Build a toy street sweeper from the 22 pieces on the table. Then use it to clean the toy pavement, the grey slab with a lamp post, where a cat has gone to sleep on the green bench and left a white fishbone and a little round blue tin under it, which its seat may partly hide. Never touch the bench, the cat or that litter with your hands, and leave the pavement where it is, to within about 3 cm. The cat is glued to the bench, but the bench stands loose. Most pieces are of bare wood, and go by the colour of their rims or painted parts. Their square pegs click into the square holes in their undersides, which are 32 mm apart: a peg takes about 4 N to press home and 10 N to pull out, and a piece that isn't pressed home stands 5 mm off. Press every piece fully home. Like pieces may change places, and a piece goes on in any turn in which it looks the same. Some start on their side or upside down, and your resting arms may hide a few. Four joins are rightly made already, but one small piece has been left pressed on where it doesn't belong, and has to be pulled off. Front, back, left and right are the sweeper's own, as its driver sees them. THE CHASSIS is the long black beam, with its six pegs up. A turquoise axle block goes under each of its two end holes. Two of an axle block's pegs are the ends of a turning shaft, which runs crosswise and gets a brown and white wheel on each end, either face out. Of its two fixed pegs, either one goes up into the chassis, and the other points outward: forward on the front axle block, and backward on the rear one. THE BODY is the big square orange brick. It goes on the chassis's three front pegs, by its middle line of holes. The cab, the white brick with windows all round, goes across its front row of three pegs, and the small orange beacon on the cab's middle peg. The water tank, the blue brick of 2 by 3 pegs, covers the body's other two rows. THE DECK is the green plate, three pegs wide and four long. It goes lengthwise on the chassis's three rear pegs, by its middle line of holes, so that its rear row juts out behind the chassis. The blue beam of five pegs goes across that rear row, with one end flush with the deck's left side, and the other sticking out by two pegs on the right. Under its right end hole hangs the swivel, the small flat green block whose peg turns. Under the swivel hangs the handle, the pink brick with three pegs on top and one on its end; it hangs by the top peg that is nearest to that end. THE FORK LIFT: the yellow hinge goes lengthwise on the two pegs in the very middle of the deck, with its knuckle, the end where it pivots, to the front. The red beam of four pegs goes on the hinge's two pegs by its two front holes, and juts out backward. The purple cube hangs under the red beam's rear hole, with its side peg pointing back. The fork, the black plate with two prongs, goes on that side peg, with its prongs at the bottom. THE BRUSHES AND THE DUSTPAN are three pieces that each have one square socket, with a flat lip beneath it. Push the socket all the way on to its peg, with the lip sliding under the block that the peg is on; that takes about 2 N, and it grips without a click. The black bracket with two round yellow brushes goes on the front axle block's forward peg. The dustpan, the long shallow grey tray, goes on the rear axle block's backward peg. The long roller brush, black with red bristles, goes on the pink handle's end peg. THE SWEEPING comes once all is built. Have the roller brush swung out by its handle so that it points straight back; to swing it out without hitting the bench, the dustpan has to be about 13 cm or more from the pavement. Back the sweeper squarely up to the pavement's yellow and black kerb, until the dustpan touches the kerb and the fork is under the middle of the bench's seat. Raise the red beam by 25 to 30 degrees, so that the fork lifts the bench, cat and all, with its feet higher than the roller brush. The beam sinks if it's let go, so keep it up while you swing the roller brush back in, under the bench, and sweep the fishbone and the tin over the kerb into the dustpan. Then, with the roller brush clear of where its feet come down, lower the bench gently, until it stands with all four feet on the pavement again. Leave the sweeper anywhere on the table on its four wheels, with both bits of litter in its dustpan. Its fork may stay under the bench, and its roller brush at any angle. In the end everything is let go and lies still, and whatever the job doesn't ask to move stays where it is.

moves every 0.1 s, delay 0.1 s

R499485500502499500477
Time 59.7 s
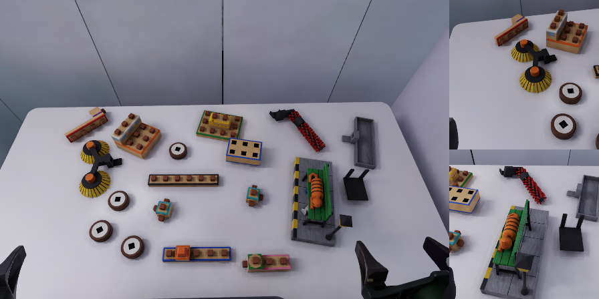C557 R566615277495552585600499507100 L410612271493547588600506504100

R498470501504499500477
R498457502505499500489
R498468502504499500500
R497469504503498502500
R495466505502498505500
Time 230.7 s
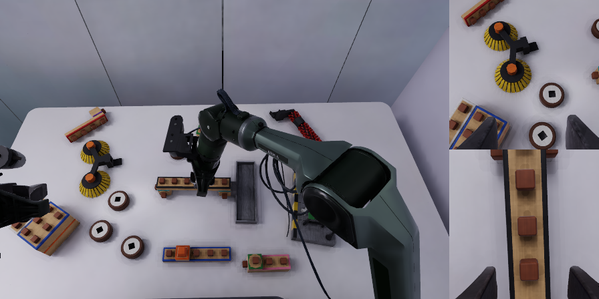C557 R485663328480598500505501600046 L417613296501571571600499500046

R499494498
R499495498 L498500499
R500495498
R499496498
R500497499
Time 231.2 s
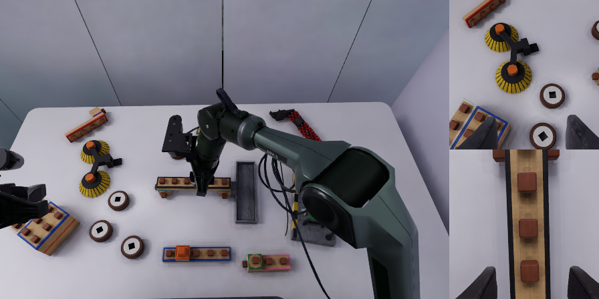C557 R484663328480598500504501600046 L416613296500570571600499500046

R500497499
R500497500
R500498500
R500498500
R500498501
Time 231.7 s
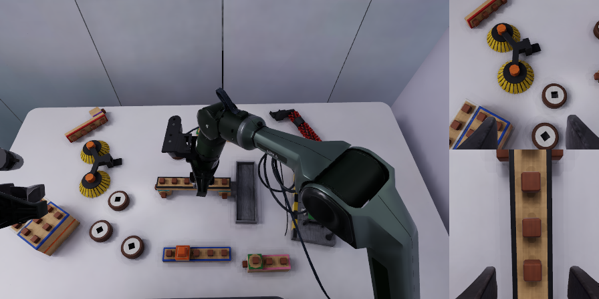C557 R484662328480598499503502600046 L416613296500570571600500500046

hold
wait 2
R498508500
R497516500
R496517501
R497521500
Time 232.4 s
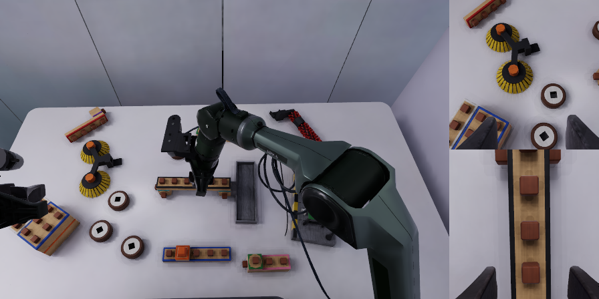C557 R484662328479598500503501600046 L416613296500570571600500500046

R498522499
R498521499
R498520499
R499517499
R499516499
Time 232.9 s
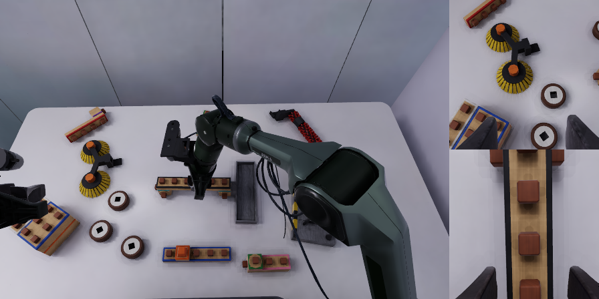C557 R482667328479598500503501600046 L416613296500570571600500500046

R499516499
R498517499
R499515499
R500512498
R501509499500500499460
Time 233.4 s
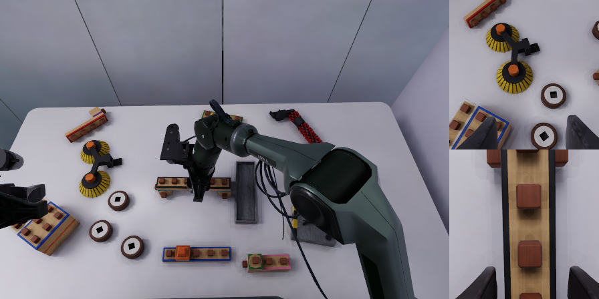C557 R482670328479598500503501600046 L416613296500570571600500500046

R501508499500500499460
R501508499500500499469
R501508499500500499470
R501508499500500499470
R501507499
R501507499
